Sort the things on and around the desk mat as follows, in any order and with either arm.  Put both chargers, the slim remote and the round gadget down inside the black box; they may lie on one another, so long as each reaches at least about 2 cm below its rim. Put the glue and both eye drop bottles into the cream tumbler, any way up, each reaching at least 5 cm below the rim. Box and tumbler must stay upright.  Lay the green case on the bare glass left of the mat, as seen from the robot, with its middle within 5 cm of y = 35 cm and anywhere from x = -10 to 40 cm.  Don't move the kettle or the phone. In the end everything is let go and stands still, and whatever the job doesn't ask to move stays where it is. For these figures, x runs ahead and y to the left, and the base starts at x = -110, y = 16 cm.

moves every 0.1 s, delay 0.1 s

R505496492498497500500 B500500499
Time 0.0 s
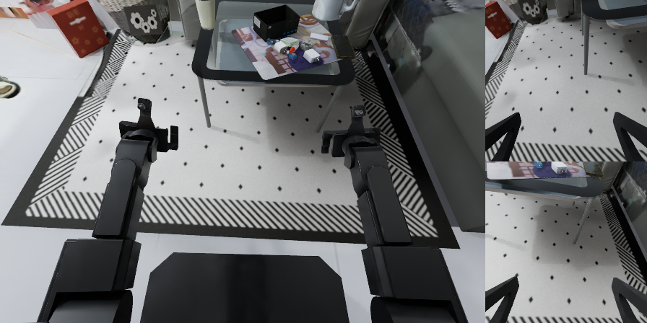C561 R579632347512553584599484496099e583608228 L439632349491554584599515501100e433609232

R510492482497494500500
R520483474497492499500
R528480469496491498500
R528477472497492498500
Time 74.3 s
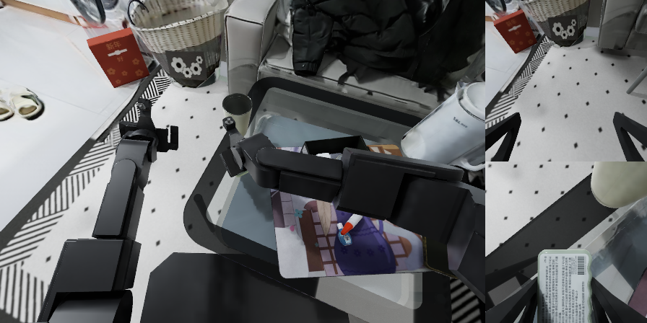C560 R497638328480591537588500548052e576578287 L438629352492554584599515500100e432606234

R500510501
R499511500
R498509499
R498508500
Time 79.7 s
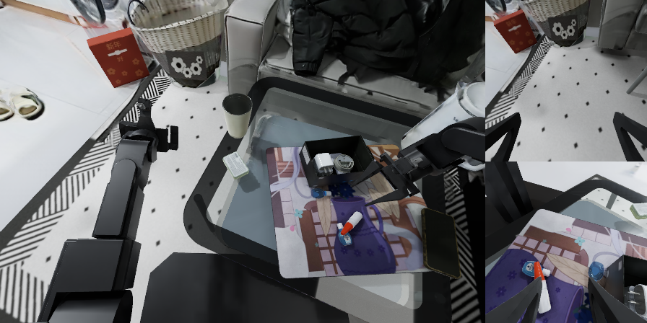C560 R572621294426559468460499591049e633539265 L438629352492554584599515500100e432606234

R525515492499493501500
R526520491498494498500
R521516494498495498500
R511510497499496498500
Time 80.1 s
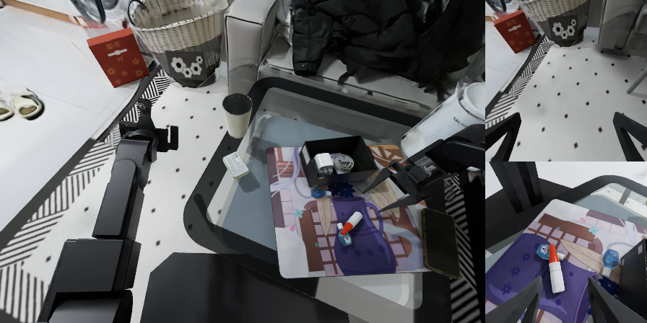C560 R580625291427556461453499588049e632539266 L438629352492554584599515500100e432606234

R505510499500498498500
R503510499
R505512497
R505513495498498498500
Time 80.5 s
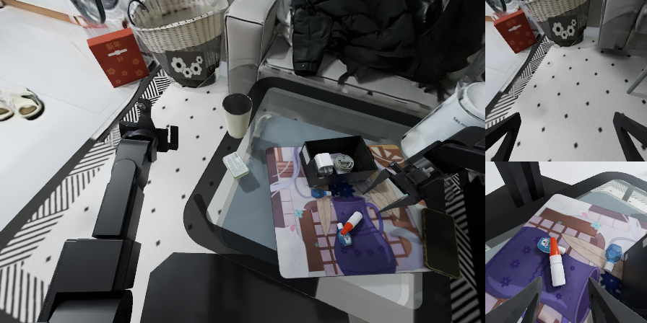C560 R581628293427557462452498588049e631540267 L438629352492554584599515500100e432606234

R505513493498498498500
R504513494
R505512493
R505510493
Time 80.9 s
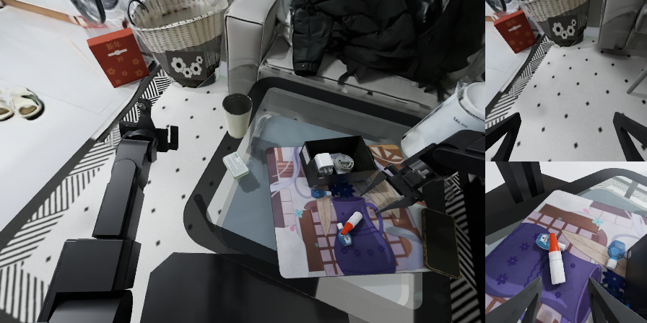C560 R581631292428557461451498587049e630542268 L438629352492554584599515500100e432606234

R504507494
R503505495
R503504495
R504504494
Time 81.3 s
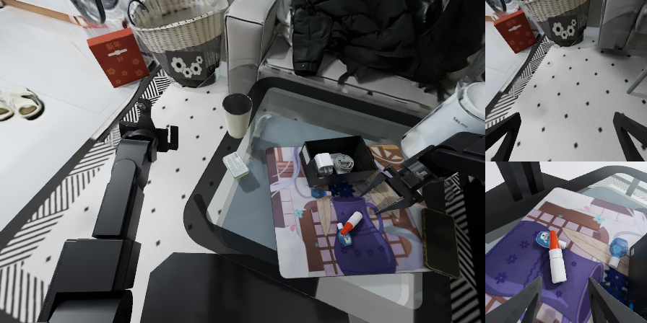C560 R581632292428557461452498587049e629543268 L438629352492554584599515500100e432606234

R504504494
R504504494
R504504494
R504504494
R503502496
R502501498
hold
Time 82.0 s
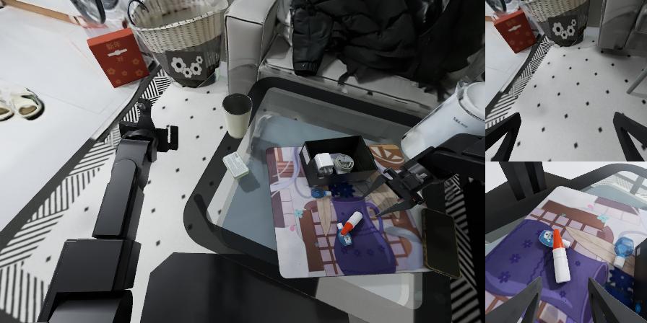C560 R582633291429557460451500587049e629544269 L438629352492554584599515500100e432606234

hold
R499507496500499500500
R496513493
R492519490
R490520491499499500500
R491516495
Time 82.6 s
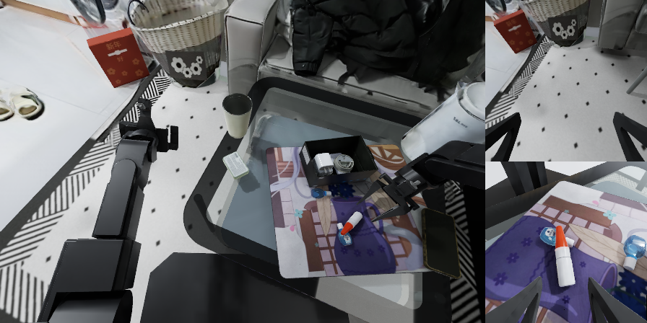C560 R580639288430558459449500586049e628546269 L438629352492554584599515500100e432606234

R494512498
R497510498
R497509498
R497506498499500500461
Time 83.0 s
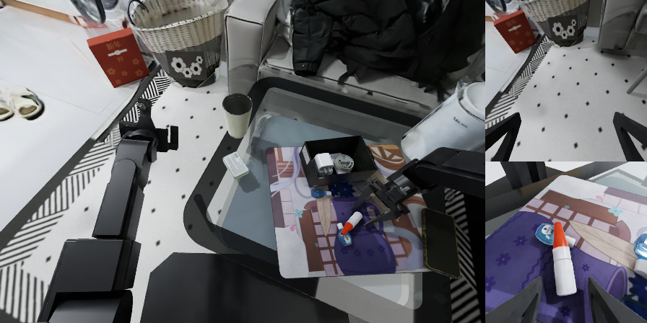C560 R578643287430558459449500586049e626549270 L438629352492554584599515500100e432606234

R497502500499500500461
R499501501500500500476
R499500501500500501494
R499500500500500500494
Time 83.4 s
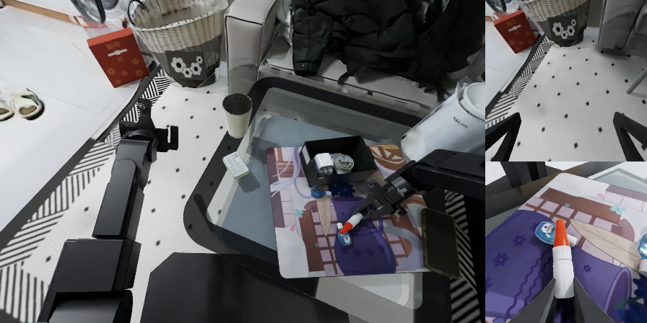C560 R578643287430557458449500586017e625550270 L438629352492554584599515500100e432606234

R499500500500500500494
R498488501
R497476501
R491461507502496499490
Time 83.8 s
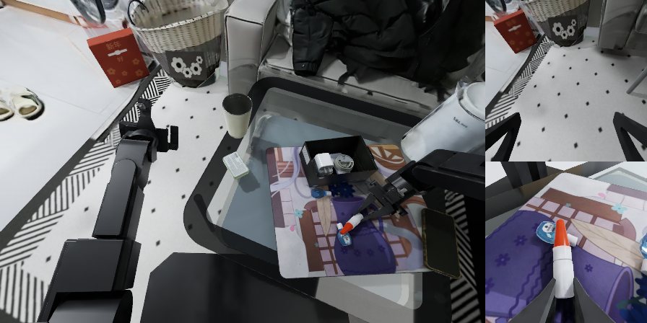C560 R577642286431557456448502585016e626548270 L438629352492554584599515500100e432606234

R488450515505494498504
R478451524508490497500
R469456525509487495500
R464462528510485495500
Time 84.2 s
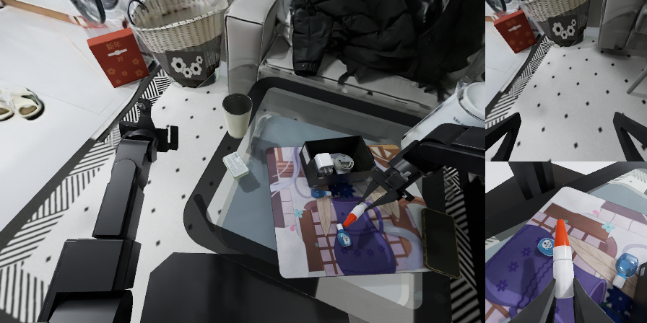C560 R575628292442567453440505580016e626540274 L438629352492554584599515500100e432606234

R458465531511482496500
R457467531511482496500
R460468529511483496500
R464469528512483495500
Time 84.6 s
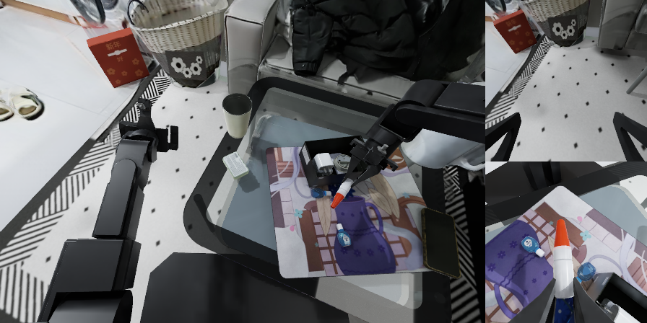C560 R561617304459577452425502566016e618534285 L438629352492554584599515500100e432606234

R465471526511483495500
R464471525511482495500
R465472525511483495500
R466471524511483496500
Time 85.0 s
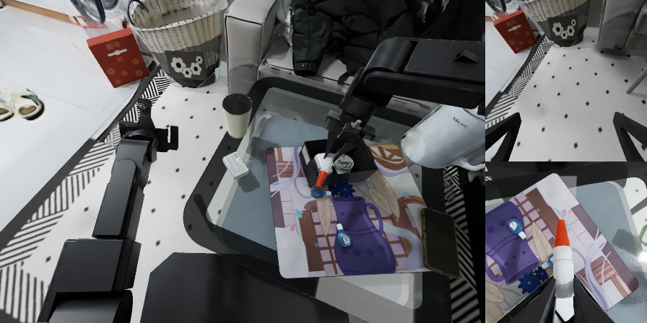C560 R549607316477587457412501548016e606526296 L438629352492554584599515500100e432606234

R468472524512483496500
R470474522511485496500
R471476520510486497500
R479482516508489498500
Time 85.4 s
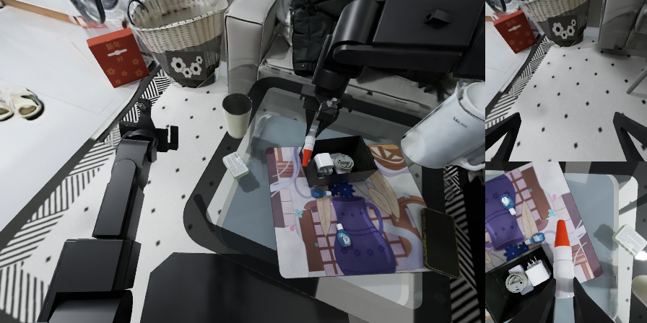C560 R538598325490594467404500530016e594517304 L438629352492554584599515500100e432606234

R480484517509489499500e475476508
R479485522510488498500
R482485518508492498500
R478487521509491499500
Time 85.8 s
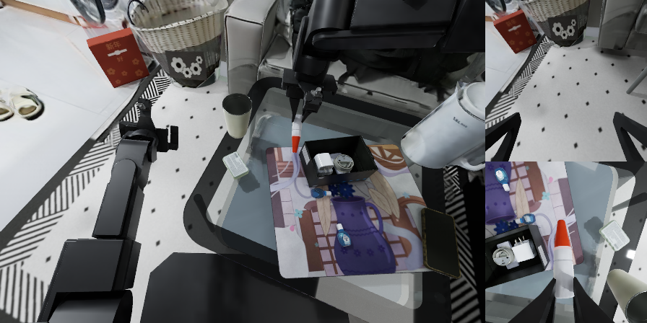C560 R530594331496597477401500515016e584510308 L438629352491554584599515500100e432606234

R478490524510489500500
R482490520508492499500
R479490519509491500500
R478493524511489500500
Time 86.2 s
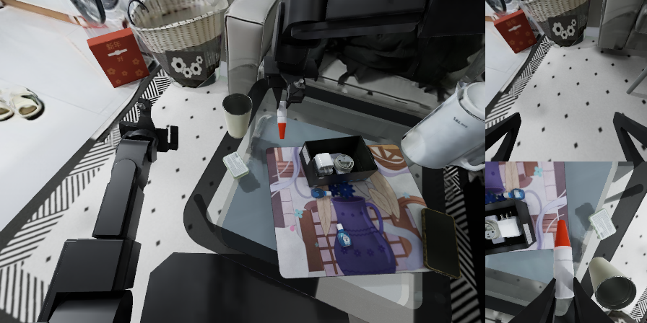C560 R522592339499599488400499500016e575507310 L438629352491554584599515500100e432606234

R483494518508493500500
R480494519508492500500
R479496524510489501500
R475498526511489501500
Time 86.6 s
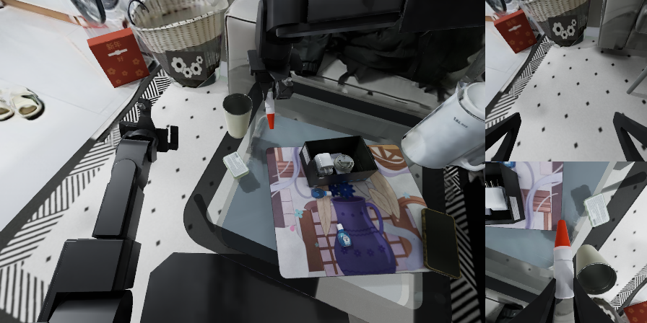C560 R515592347499600500401499486016e569506311 L438629352492554584599515500100e432606234

R475499524511489502500
R478501523510490502500
R481504521508491502500
R487505513505495501500
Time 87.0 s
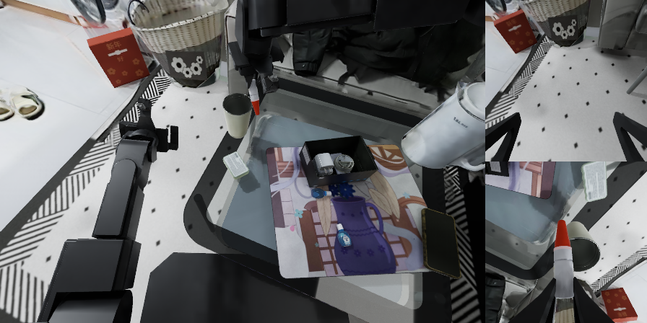C560 R505592356495599514405499469016e562506312 L438629352492554584599515500100e432606234

R489505510504496501500
R489503511505495502500
R489503511504495502500
R490504508503496501500
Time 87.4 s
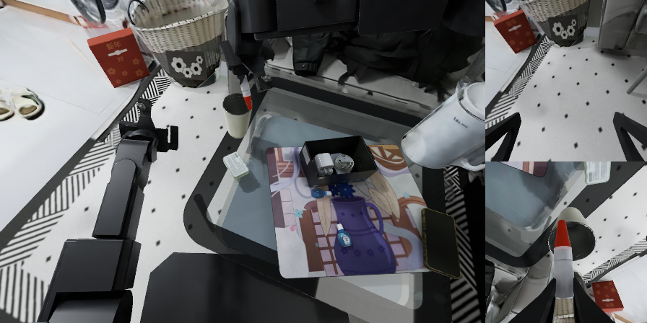C560 R501593360491598519407499462016e559508312 L438629352492554584599515500100e432606234

R494503505
R495502504502498501500
R494501505502497501500
R495502506502498501500
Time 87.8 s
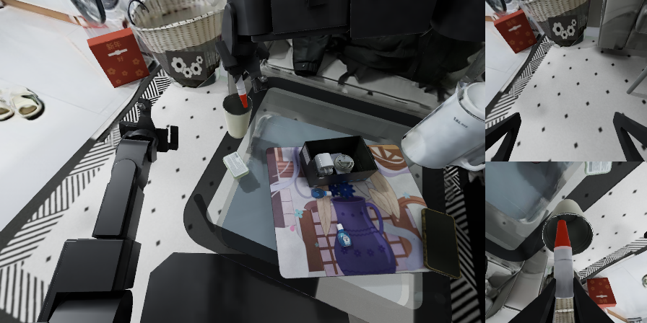C560 R499594362490597522409499459016e557510313 L438629352492554584599515500100e432606234

R494502506502498501500e498508501
R493502504502497501500e499508501
R492502502
R492496502
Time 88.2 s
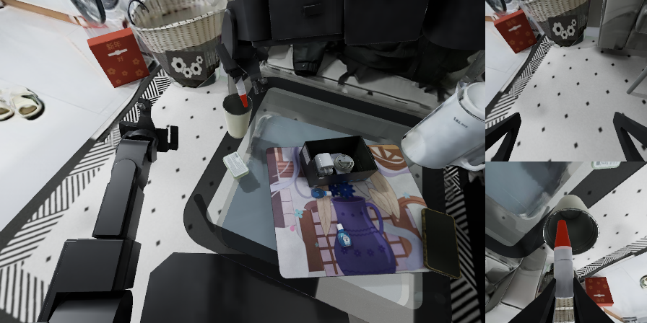C560 R498597364490597524410501456016e557512313 L438629352492554584599515500100e432606234

R493493503
R493493501
R493494501
R493494501
R493493501
R493493501
R493494501
R493493501
R493494501
R493494501
R493494501
R493494501
R493493501
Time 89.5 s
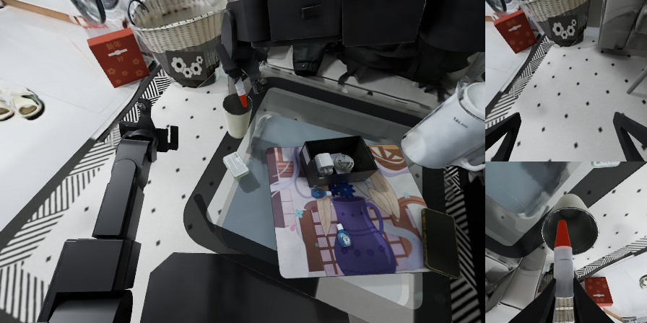C560 R498596365489596524410501456016e556512313 L438629352492554584599515500100e432606234

R495495500
R498497500
R499497500
R498497500
R498497500
R498497500
R498497500
R498498500
R499498500
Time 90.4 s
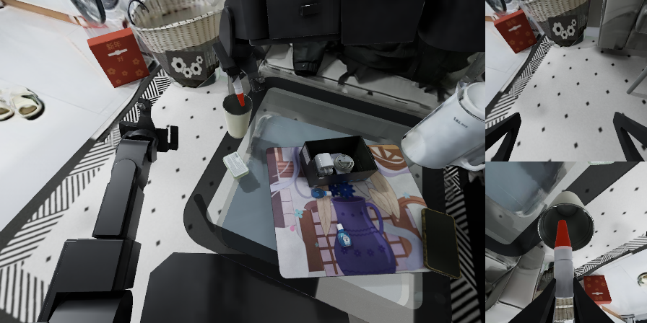C560 R497595365488596524410500456016e556512313 L438629352492554584599515500100e432606234

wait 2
R500507500
R500515499
R501524498
R501529497
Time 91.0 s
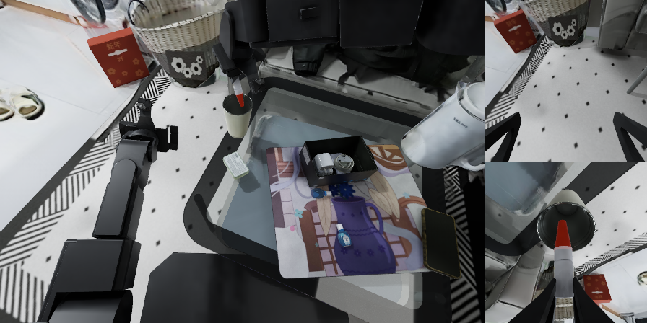C560 R496599365487596525410500456016e556515313 L438629352492554584599515500100e432606234

R501529499
R502528500
R504528500
R506530500
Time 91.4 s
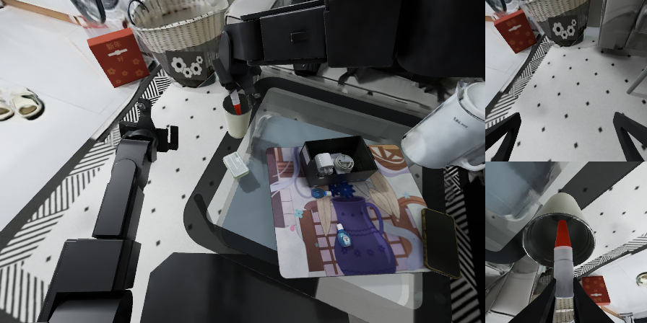C560 R495607364486596525410498456016e554521313 L438629352492554584599515500100e432606234

R507522500e500517499
R507519500e500516499
R504517499
R503515501
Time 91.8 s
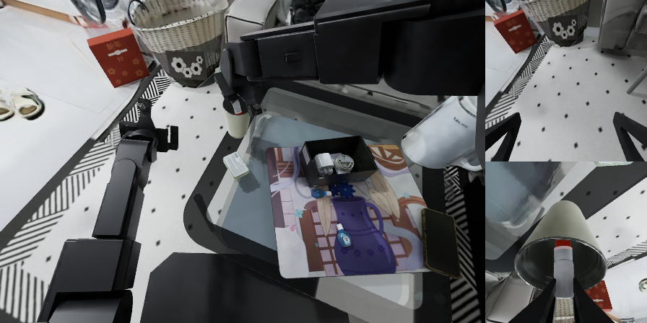C560 R496615364488596524410500456016e553527313 L438629352492554584599515500100e432606234

R501511501
R500510499
R500509499
R501511500
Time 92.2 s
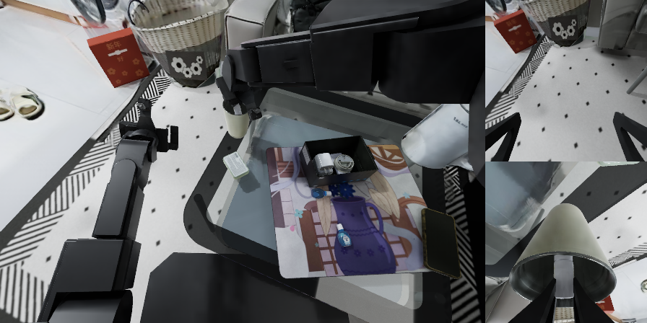C560 R496618364488596524410500456016e552529312 L438629352492554584599515500100e432606234

R501512500
R502512499
R503509499
R503506499
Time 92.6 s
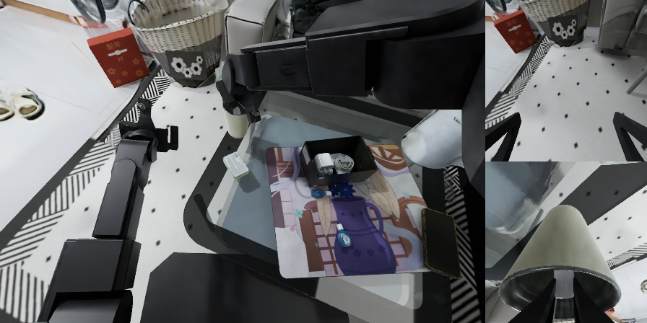C560 R496620364487596524410499456016e552531312 L438629352492554584599515500100e432606234

R502504500
R502504500
R502504499e502505499
R502505499e503505499
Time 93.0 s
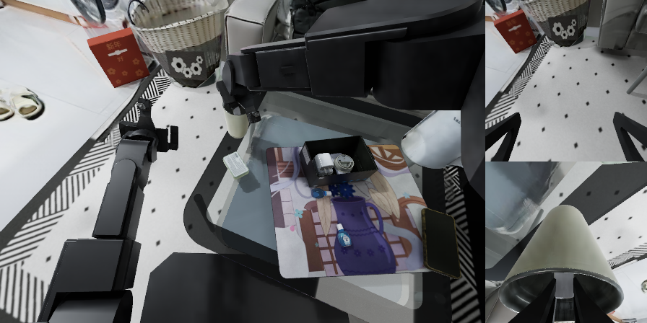C560 R497620365488596525410501455016e552532312 L438629352492554584599515500100e432606234

R501505497
R503503499
R503501500
R502501500
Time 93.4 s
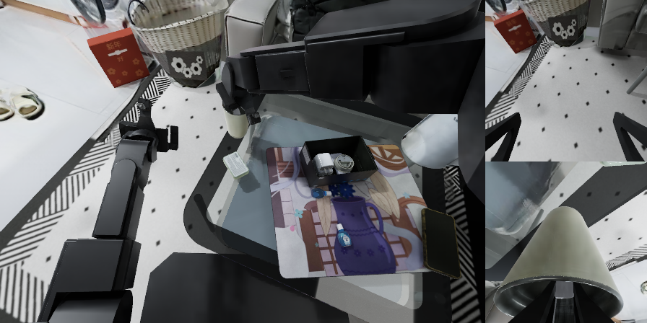C560 R496621364488596525410500456016e552533312 L438629352492554584599515500100e432606234

R503501500
R503501500
R502501500
R503501500
R502501500
R502501500
R502501500
R503501500
R502501500
R502501500
R502501500
R503501500
R502501500
R502501500
R502501500
R502501500
R502501500500500500515
R502501500500500500515
R502501500500500500511
hold
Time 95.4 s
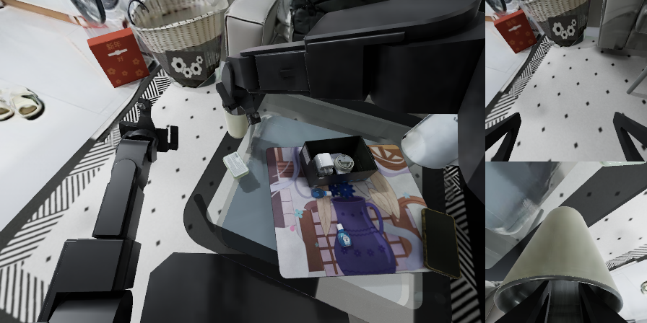C560 R496621364488596525410500456029e552533312 L438629352492554584599515500100e432606234

hold
hold
R501490499
R500478499
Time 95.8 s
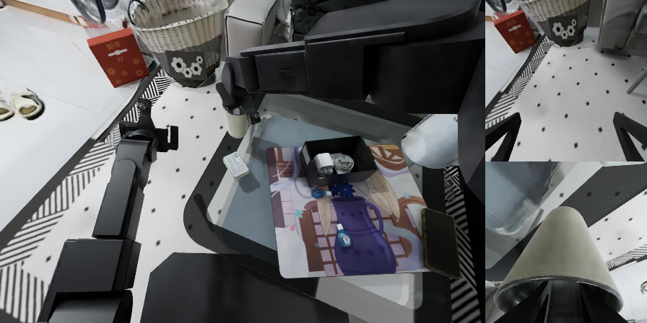C560 R496621364489596524410500456029e552531312 L438629352492554584599515500100e432606234

R499463497
R503452499500500501500
R514461489496501499500
R521475478493501497500
